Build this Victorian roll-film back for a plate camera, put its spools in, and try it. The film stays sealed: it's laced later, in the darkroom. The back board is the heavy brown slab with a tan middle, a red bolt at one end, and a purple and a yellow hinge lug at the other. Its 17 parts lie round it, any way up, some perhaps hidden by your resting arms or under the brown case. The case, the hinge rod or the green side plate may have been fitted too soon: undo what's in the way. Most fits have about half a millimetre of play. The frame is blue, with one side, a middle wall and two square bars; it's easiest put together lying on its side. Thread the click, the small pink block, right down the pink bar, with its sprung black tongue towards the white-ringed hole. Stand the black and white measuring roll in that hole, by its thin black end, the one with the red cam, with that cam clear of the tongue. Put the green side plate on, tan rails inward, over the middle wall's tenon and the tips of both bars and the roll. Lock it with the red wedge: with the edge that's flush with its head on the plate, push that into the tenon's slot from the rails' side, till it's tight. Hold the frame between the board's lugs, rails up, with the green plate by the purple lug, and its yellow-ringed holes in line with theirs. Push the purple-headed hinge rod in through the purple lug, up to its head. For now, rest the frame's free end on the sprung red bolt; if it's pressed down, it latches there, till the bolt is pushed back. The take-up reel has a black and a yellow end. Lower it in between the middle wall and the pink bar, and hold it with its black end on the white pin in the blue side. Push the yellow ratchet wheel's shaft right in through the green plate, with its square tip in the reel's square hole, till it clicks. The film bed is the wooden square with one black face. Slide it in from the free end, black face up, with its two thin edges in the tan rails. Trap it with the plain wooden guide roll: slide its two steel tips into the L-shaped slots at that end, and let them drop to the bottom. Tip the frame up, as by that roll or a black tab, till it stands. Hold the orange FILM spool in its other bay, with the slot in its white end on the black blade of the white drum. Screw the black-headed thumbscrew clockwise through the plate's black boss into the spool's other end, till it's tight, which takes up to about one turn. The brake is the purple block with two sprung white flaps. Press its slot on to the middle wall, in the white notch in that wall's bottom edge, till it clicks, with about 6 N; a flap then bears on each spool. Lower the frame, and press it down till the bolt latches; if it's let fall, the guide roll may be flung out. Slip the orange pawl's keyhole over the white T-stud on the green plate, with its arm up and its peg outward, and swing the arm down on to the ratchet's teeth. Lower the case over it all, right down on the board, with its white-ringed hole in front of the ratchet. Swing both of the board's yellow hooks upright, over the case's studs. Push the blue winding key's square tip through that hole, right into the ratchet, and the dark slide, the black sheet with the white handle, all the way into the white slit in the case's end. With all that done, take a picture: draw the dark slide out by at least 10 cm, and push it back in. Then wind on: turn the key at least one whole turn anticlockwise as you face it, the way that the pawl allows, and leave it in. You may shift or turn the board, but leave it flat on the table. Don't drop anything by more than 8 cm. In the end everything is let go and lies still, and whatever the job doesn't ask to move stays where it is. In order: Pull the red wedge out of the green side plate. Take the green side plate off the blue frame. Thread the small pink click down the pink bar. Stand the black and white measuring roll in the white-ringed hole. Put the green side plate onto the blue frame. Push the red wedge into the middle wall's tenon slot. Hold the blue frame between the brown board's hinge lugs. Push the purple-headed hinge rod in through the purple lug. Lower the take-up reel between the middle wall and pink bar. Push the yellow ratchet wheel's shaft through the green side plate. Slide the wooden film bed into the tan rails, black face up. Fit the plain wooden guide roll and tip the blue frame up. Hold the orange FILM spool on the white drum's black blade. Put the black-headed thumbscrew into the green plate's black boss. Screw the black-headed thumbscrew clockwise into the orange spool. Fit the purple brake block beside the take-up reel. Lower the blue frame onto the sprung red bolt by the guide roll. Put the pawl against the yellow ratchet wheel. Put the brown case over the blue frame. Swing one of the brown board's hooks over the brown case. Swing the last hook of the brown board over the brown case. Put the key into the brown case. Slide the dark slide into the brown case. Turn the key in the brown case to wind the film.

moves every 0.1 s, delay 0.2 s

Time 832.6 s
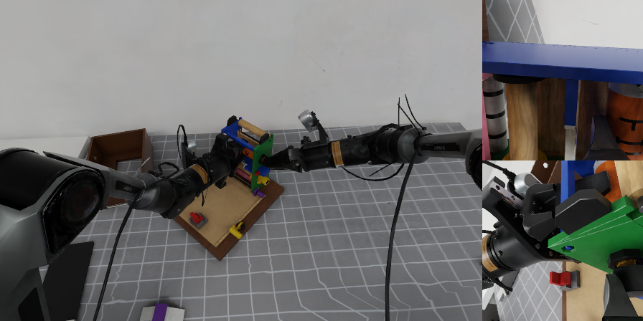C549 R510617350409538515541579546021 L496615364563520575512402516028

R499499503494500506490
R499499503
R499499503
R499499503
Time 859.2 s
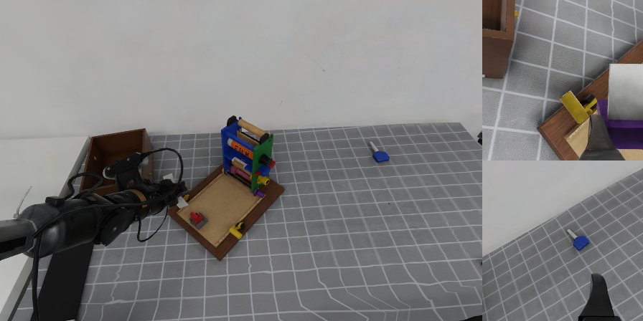C549 R591572318518556581588528461040 L455622338519570568593465510031

L526481519518519506490
L528481517518520506490
L529481515518520505490
L530483512518520505490
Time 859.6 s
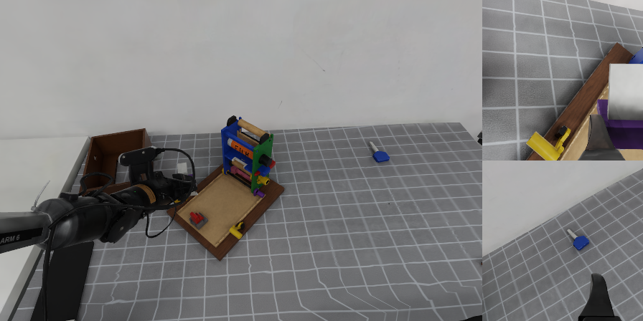C549 R591572318518556581588528461040 L461619344529561574595471487031

L531486510519520504490
L531492509519520504490
L531496508519519503490
L530500506520518502490
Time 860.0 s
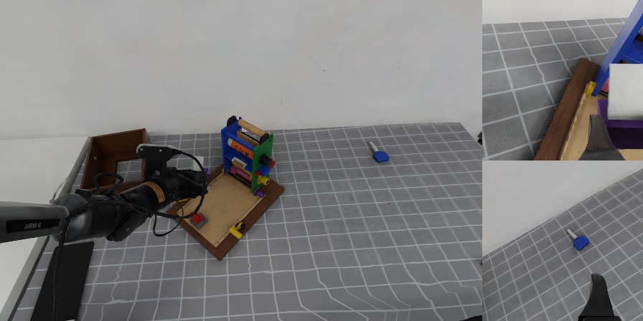C549 R591572318518556581588528461040 L470618347541551575591480463031

L528500504520517501490
L521497503517513501490
L518495504514509500490
L516494506511507500490
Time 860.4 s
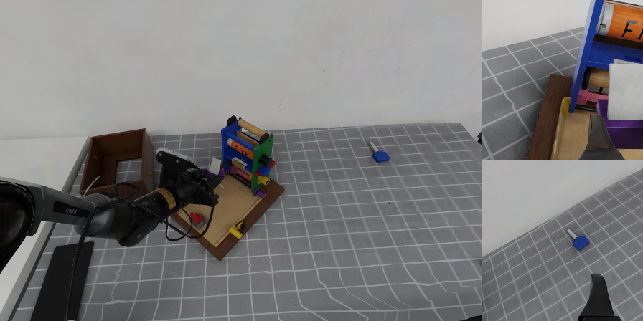C549 R591572318518556581588528461040 L478621349554540574583491445031

L516494507510506499490
L512492507508504499490
L510490507506502499490
L509489509505501499490
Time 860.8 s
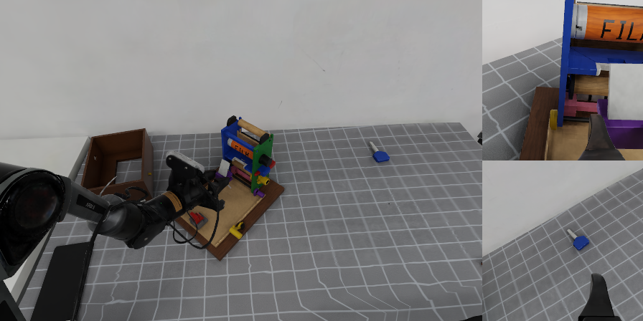C549 R591571318518556581588528461040 L483623349559534573578497438031

L509490510504501498490
L509492510503501499490
L507492508
L505492506
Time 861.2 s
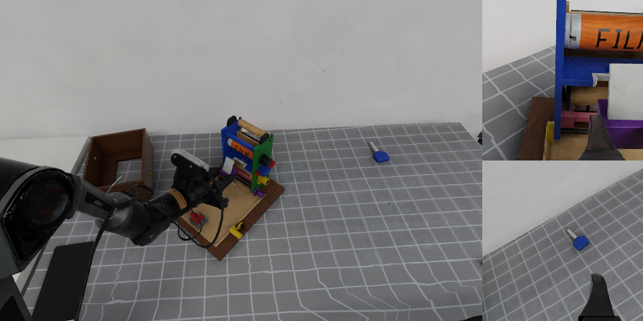C549 R591571318518556581588528461040 L485622351560532573577498437031

L503493504
L502494503
L502494502
L502493503
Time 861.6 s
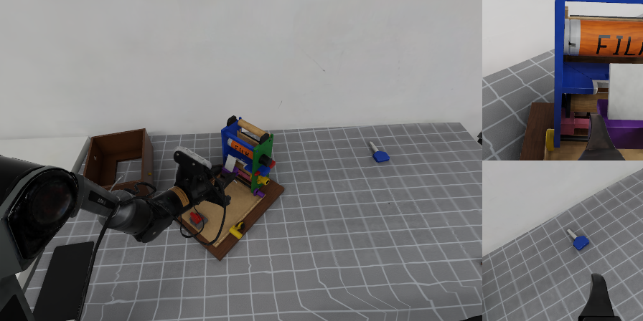C549 R591571318518556581588528461040 L486622352561532573577499436031

L502494502
L502495502
L501496501
L500497500
L500497500
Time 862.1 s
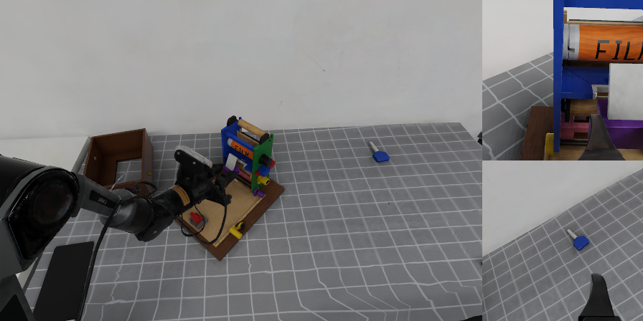C549 R591571318518556581588528461040 L486621353561531573577499436031

L500498500
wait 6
L501499500501500499490
L501498499
L501498499
hold
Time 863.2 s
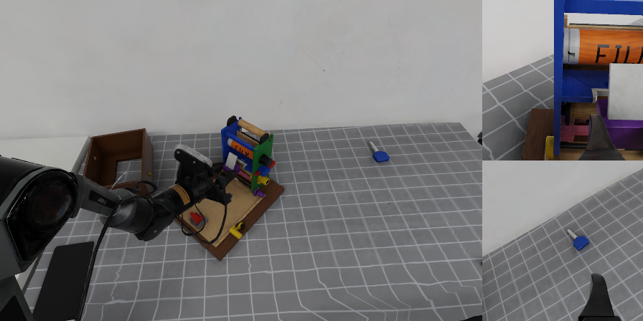C549 R591571318518556581588528461040 L487621353561531573577499436031

hold
hold
hold
hold
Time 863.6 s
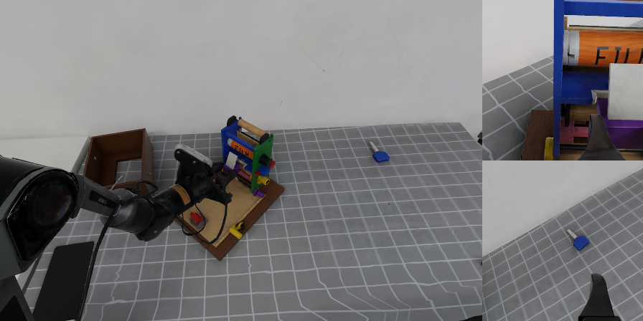C549 R591571318518556581588528461040 L487620353561530574577499436031

hold
hold
hold
hold
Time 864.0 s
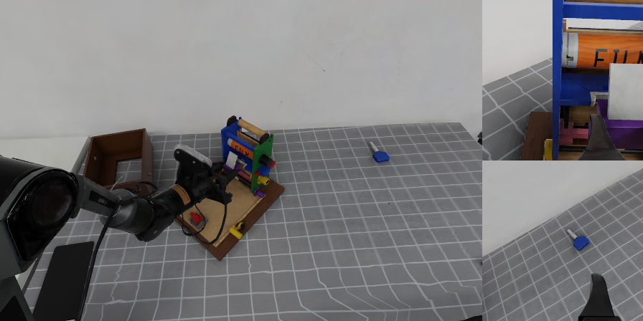C549 R591571318518556581588528461040 L487620353561529574577499436031

L501500500
L502500499
hold
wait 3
L500500502502500501490
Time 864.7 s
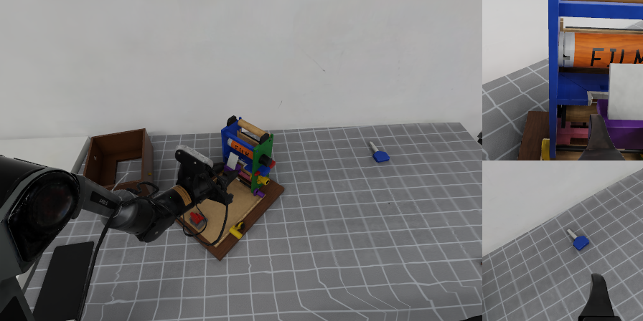C549 R591571318518556581588528461040 L487620353561529573577499436031

L500500504
L502501505
L504501505501501500490
L505501506
L505501506
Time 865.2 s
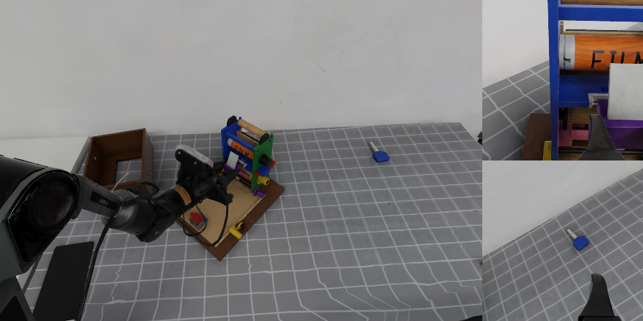C549 R591571318518556581588528461040 L487620353561529574577501436031

L504502505
L504503505
L504503506
L505503506
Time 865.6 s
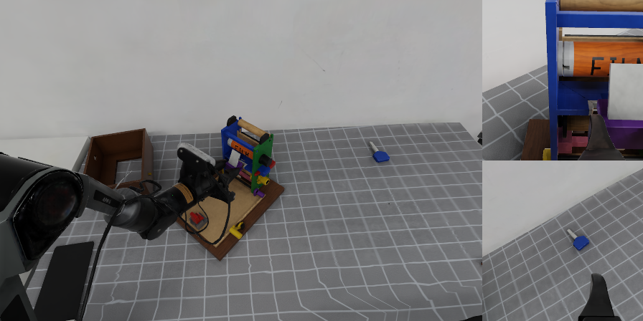C549 R591571318518556581588528461040 L488619354561528574577501436031

L504504506
L504504505
L504505505
L504505504
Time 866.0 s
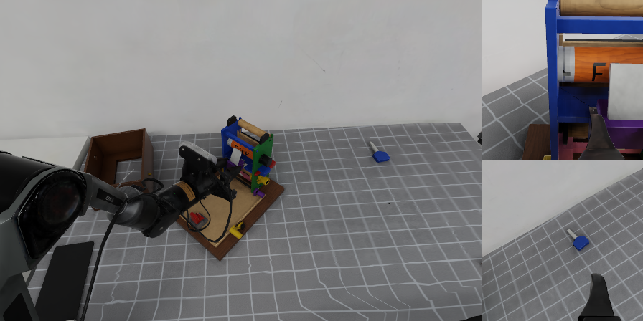C549 R591571318518556581588528461040 L489619355562527574577501436031

L503505504
L502505503
L502505503
L502505503
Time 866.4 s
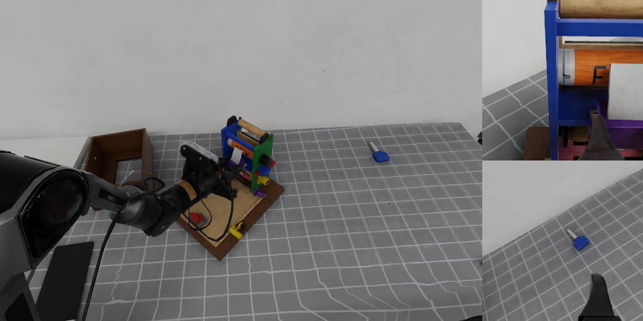C549 R591571318518556581588528461040 L490619356562527574577501436031

L502505503
L502505502
L502503501
L500500500500500500490
hold
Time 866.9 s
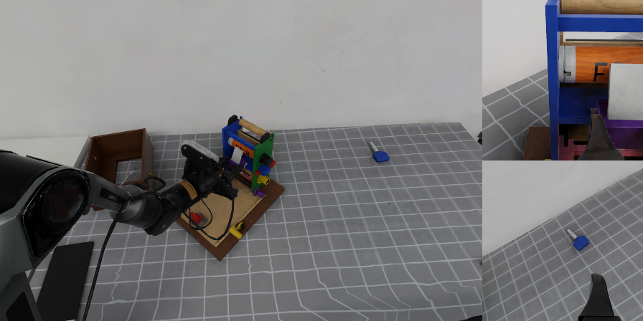C549 R591571318518556581588528461040 L490619356562527574577501436031

hold
hold
L501503501498500500490
L502505502497500501490
L502504502497500501490
L502503502
L501502501
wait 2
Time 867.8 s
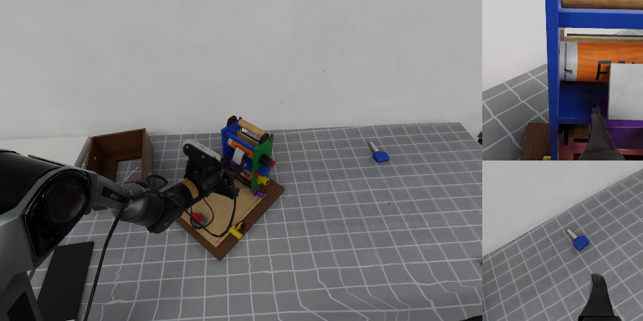C549 R591571318518556581588528461040 L490621357561530573577500436031

L499500500
L499500501
L500500502
L501500502
